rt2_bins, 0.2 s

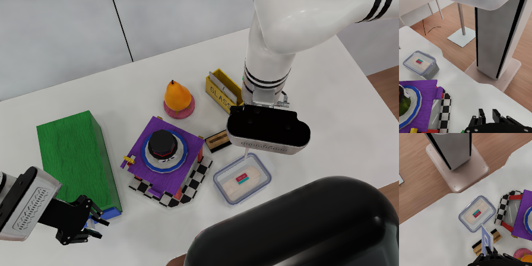R 295 -125 237, 1 -6 -100, 54 84 -5, 4. L 246 210 152, -35 -46 -82, -66 74 -13, 21. Camera 99 56 767, 38 -15 -91, -36 -93 0

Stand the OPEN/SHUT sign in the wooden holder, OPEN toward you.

0 139 125 120 132 127 85 255 124 143 119 128 128 128 167
